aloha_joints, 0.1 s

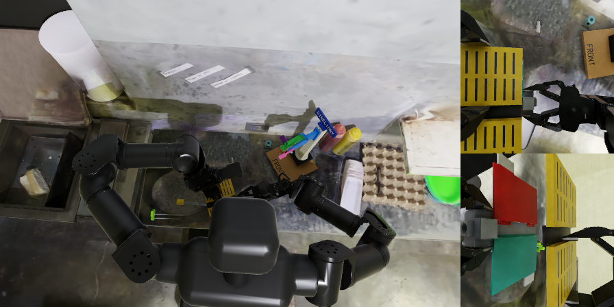R joints -27 -55 68 -115 -29 3 51, 229 -10 148, -34 84 -42, 94 34 -7, 48. L joints -92 48 -96 -131 131 67 40, 263 80 243, 4 -25 -97, -93 -36 6, 81. Camera 37 29 1284, 34 2 -94, 8 -100 1
[-1.611, 0.838, -1.671, -2.291, 2.282, 1.162, 0.694, 0.75, -0.467, -0.960, 1.189, -2.005, -0.506, 0.059, 0.893, 0.45]

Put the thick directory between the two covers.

[-1.621, 0.821, -1.681, -2.301, 2.302, 1.168, 0.710, 0.63, -0.467, -0.960, 1.189, -2.005, -0.506, 0.059, 0.893, 0.03]
